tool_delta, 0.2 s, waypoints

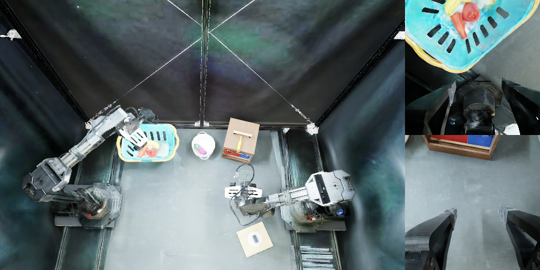R 197 1152 313, 11 75 66, 99 -8 -8, 54. L -271 998 436, -2 100 -2, 74 0 -67, 62. Camera 1252, 1 90 43, 100 -2 0

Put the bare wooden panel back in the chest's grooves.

R440525463508472485482 L500500500500500500499
